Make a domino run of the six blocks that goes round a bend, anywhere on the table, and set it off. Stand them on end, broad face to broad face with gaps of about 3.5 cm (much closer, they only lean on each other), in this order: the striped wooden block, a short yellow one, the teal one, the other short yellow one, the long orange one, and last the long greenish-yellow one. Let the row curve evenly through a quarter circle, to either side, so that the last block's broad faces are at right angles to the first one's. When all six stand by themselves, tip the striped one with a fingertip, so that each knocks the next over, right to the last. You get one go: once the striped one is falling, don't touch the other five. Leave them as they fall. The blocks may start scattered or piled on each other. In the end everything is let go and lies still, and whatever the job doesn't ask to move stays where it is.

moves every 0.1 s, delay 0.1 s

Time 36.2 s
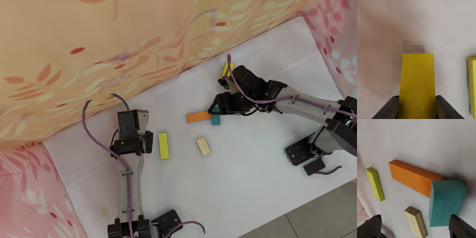C587 R529794273435572474573568506056 L466794253499600508599502485028

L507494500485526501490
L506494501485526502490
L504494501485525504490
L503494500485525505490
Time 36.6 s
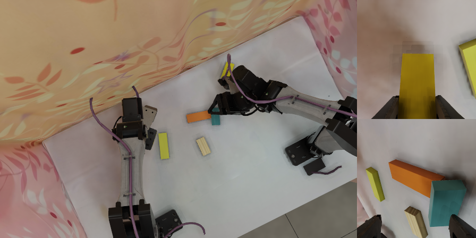C587 R529794273435572474573568506056 L468793254498600496594501465028

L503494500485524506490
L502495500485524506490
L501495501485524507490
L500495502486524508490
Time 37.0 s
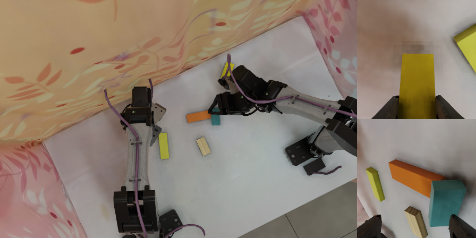C587 R529794273435572474573568506056 L469792256487598483582501442028

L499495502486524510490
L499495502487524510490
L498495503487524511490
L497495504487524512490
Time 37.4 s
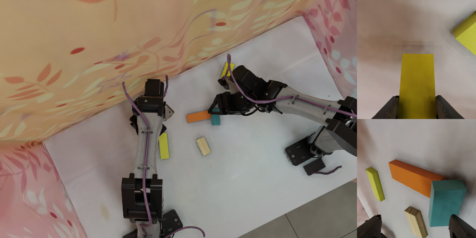C587 R529794273435572474573568506056 L470792258472593477566501425028

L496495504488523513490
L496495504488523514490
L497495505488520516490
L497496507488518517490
